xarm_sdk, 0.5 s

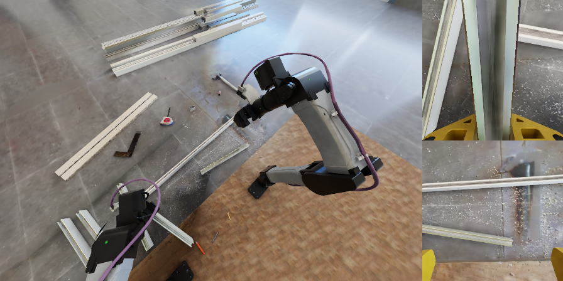R 269 -361 314, 44 -1 -90, -3 -100 0, 92. L 283 190 147, 35 11 -93, 22 -98 -3, 18. Camera 128 -32 729, 32 -30 -90, -68 -74 0
right.set_servo_cartesian([268.9, -360.7, 313.9, 179.9, -26.2, -1.5])
right.set_gripper_position(840)
left.set_servo_cartesian([283.0, 190.4, 146.8, -178.2, -21.5, 12.0])
left.set_gripper_position(167)

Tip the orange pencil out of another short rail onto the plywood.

right.set_servo_cartesian([269.0, -360.7, 313.8, 179.9, -26.2, -1.5])
right.set_gripper_position(847)
left.set_servo_cartesian([286.8, 192.6, 163.3, -179.5, -25.3, 13.8])
left.set_gripper_position(0)
